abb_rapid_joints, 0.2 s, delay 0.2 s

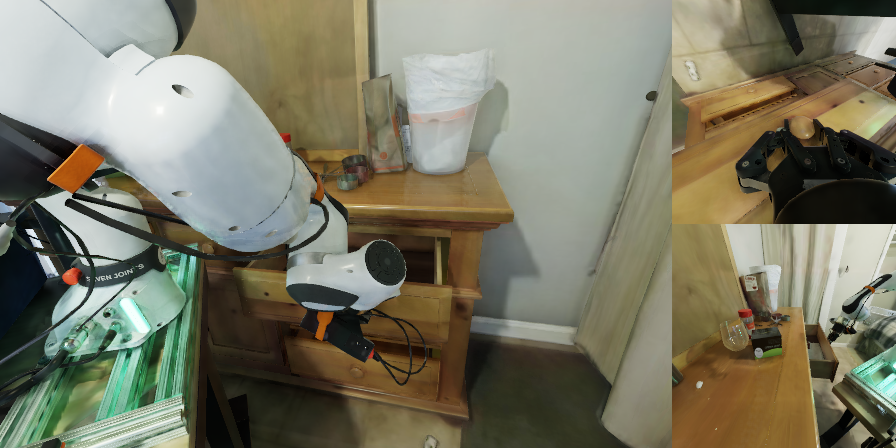R joints -77 61 41 -137 -26 153 -64, 361 -6 -187, -10 65 -76, -72 48 51, 46. Camera 222 -584 342, 25 86 -45, 95 -32 -8
MoveAbsJ [-77.4,61.3,41.1,-136.9,-26.3,153.0,-63.9], vmax, fine, tool0;
g_MoveTo 45.9;

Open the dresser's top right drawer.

MoveAbsJ [-77.5,60.7,40.6,-137.0,-26.7,152.3,-64.4], vmax, fine, tool0;
g_MoveTo 11.6;
